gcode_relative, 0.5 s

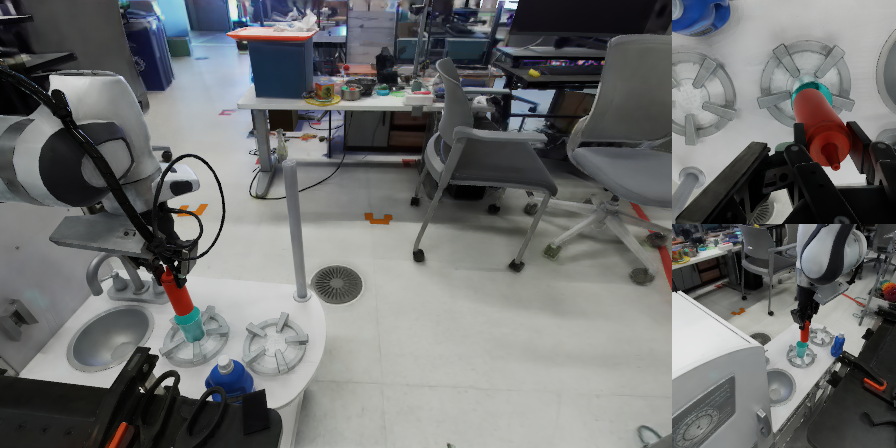R 559 -2 187, -2 -1 -100, 2 100 -1, 35. Camera 194 -351 622, 79 11 -60, 14 -99 1

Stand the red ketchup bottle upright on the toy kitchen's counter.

G91 G1 X44.6 Y-44.9 Z-6.7 A0.0 B0.0 C0.0 S0.0
